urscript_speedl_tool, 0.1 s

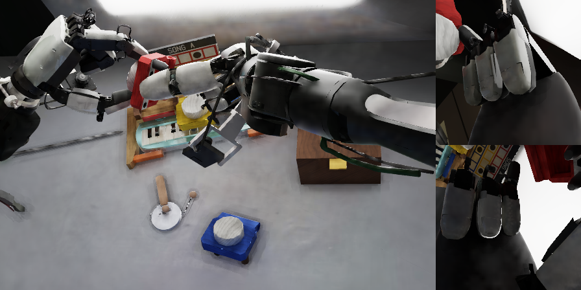R -177 498 504, -88 -19 43, -23 -62 -75, 88, tips 33 132 72, 39 15 80, 22 76 5, 36 77 -8, 48 76 -26. L -227 482 523, 88 19 -44, 42 -76 50, 42, tips 37 -100 66, 37 -31 69, 23 -70 6, 37 -68 -8, 51 -65 -21. Camera 719, -18 77 61, 98 22 0

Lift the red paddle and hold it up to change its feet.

speedl(in_tool([0.000, 0.000, 0.000, 0.00, 0.00, 0.00]), a=5) # right
rq_move(0) # right
set_thumb([0.000, 0.000, 0.000]) # right
set_index([0.000, 0.000, 0.000]) # right
set_middle([0.000, 0.000, 0.000]) # right
set_ring([0.000, 0.000, 0.000]) # right
set_little([0.000, 0.000, 0.000]) # right
speedl(in_tool([0.000, 0.000, 0.000, 0.00, 0.00, 0.00]), a=5) # left
rq_move(255) # left
set_thumb([0.000, 0.000, 0.000]) # left
set_index([0.000, 0.000, 0.000]) # left
set_middle([0.000, 0.000, 0.000]) # left
set_ring([0.000, 0.000, 0.000]) # left
set_little([0.000, 0.000, 0.000]) # left
